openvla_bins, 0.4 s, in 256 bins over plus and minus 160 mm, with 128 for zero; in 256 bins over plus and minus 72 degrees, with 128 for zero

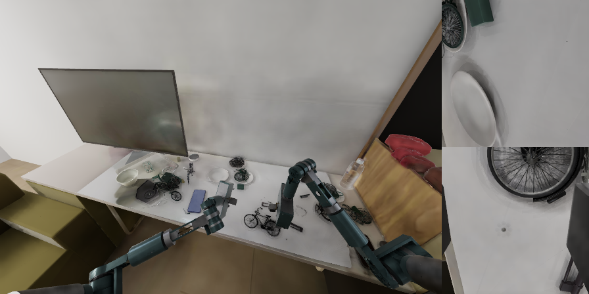R 256 325 662, 0 84 54, 35 -51 78, 44. L 42 252 756, 31 22 92, -28 95 -14, 80. Base. Camera 746, -1 -84 -54

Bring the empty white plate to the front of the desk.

128 128 128 128 128 128 145 128 128 128 128 128 128 255 143 126 130
